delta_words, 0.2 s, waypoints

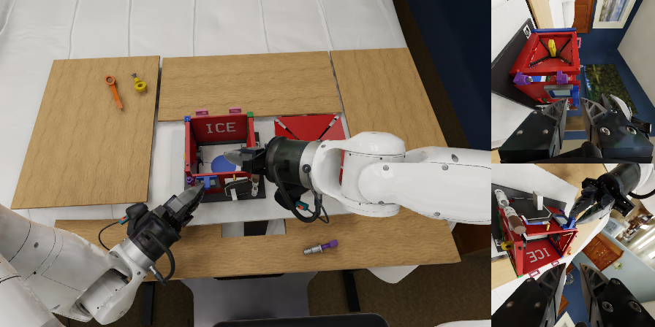R -20 502 274, -76 52 39, -65 -60 -47, 21. L -92 595 230, 65 -2 76, 0 -100 -2, 21. Camera 735, 0 90 44, 100 0 0

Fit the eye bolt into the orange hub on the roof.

R right 0 tipaway 0 L left 28 up 5 near 8 tipnear 1 ccw 1 close 1
